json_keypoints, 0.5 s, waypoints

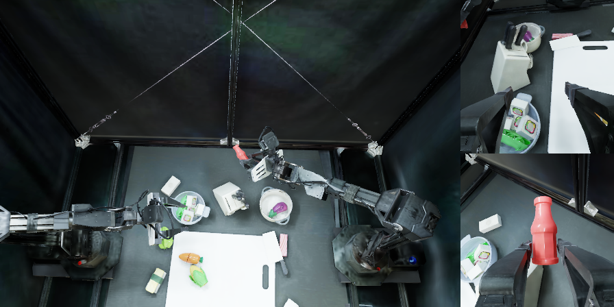R 280 -53 191, 49 69 -53, 65 -70 -30, 28. L 72 140 202, 17 -90 -41, -98 -13 -11, 60. Camera -216 17 1256, 44 -2 -90, 2 -100 2
{"right": {"points": [220.4, -135.7, 254.8, 264.3, -36.6, 198.0, 295.2, -69.9, 183.8]}, "left": {"points": [51.7, 248.2, 251.4, 32.2, 135.3, 197.8, 111.0, 145.7, 207.0]}}

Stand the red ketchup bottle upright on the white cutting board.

{"right": {"points": [116.2, -144.2, 270.8, 144.8, -29.4, 248.4, 163.0, -36.5, 243.8]}, "left": {"points": [43.7, 207.0, 342.4, 3.7, 104.9, 279.2, 83.5, 102.0, 284.1]}}
